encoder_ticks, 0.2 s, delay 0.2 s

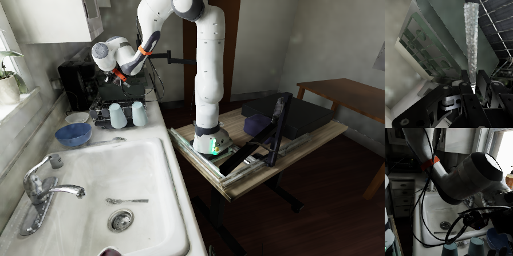R joints -29 -1 -22 -131 -78 133 63, 273 -546 264, -28 -78 -56, 71 22 -66, 18. Camera 541 676 605, -48 -71 -51, -83 56 0
1719,2034,1796,559,1162,3563,2762,18

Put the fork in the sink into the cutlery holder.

1685,2115,1762,625,1075,3602,2883,0
